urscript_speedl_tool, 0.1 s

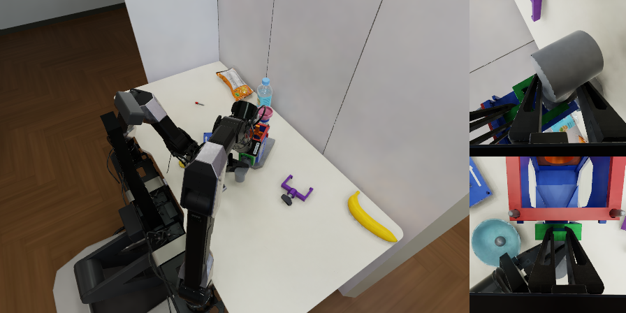R 42 698 607, 22 86 46, 91 -1 -41, 14. L 27 765 581, 89 43 15, -45 87 21, 36. Camera 831, 0 77 64, 100 0 0

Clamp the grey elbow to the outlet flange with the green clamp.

speedl(in_tool([0.010, 0.005, 0.006, -0.01, -0.05, 0.02]), a=5) # right
rq_move(255) # right
speedl(in_tool([0.000, 0.000, 0.000, 0.00, 0.00, 0.00]), a=5) # left
rq_move(255) # left
